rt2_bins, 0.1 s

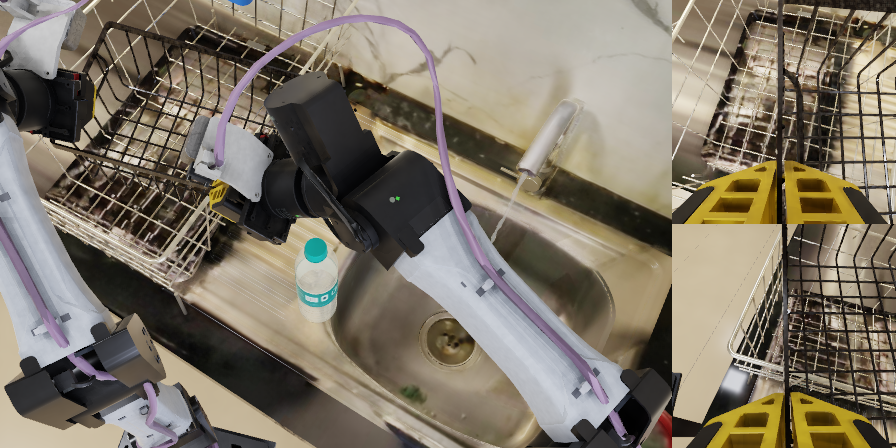R 224 208 350, 12 82 -56, 98 -2 18, 3. L 288 390 379, 68 0 -73, -1 -100 -1, 3. Camera -85 10 922, 46 11 -88, 23 -97 0

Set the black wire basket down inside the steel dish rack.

0 129 135 128 129 127 128 255 128 135 128 129 126 129 255
